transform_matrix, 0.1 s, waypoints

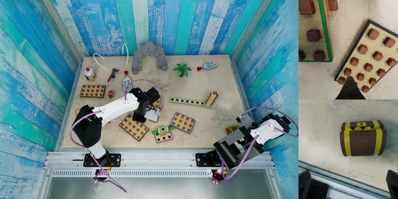R 116 -430 91, 24 15 -96, 32 -95 -7, 83. L 212 95 96, 7 7 -100, -98 21 -5, 0. Camera -152 25 943, 49 2 -87, 0 -100 -2
right matrix: 0.916 0.319 0.243 0.116 0.288 -0.945 0.153 -0.430 0.279 -0.070 -0.958 0.091; gripper: 0.083
left matrix: -0.204 -0.977 0.067 0.212 -0.975 0.209 0.074 0.095 -0.086 -0.051 -0.995 0.096; gripper: 0.000

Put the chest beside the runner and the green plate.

right matrix: 0.866 0.357 0.349 0.128 0.327 -0.934 0.144 -0.438 0.378 -0.010 -0.926 0.089; gripper: 0.084
left matrix: -0.204 -0.976 0.070 0.212 -0.975 0.209 0.073 0.095 -0.086 -0.053 -0.995 0.097
